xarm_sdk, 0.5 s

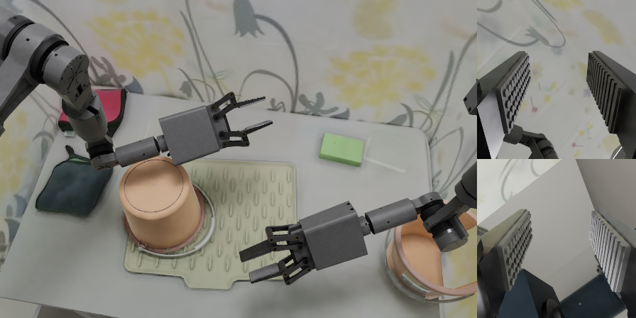R 223 -37 213, -42 88 -21, -44 -41 -80, 42. L 515 -11 270, 46 -89 9, 68 41 61, 41. Camera 18 -46 941, 49 8 -87, 16 -99 0
right.set_servo_cartesian([223.3, -37.0, 212.9, -104.9, 34.0, 17.2])
right.set_gripper_position(443)
left.set_servo_cartesian([515.3, -11.4, 270.2, 81.6, 51.9, 20.7])
left.set_gripper_position(432)

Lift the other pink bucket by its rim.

right.set_servo_cartesian([197.5, -78.7, 279.1, -124.8, 75.8, 2.9])
right.set_gripper_position(466)
left.set_servo_cartesian([482.6, -107.2, 235.6, 207.9, 78.0, 149.3])
left.set_gripper_position(463)
